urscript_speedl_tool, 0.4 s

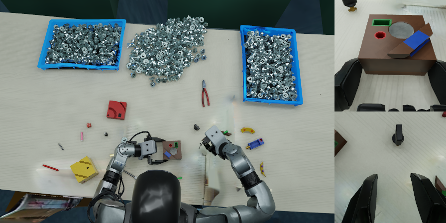R 170 1096 241, -41 78 48, 77 1 64, 36. L -2 1141 206, 91 40 6, 7 1 -100, 72. Camera 1158, 1 95 31, 100 -1 0

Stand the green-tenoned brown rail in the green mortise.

speedl(in_tool([-0.028, 0.081, -0.013, -0.08, -0.15, 0.15]), a=5) # right
rq_move(140) # right
speedl(in_tool([0.000, -0.002, -0.001, 0.01, 0.00, 0.00]), a=5) # left
rq_move(158) # left
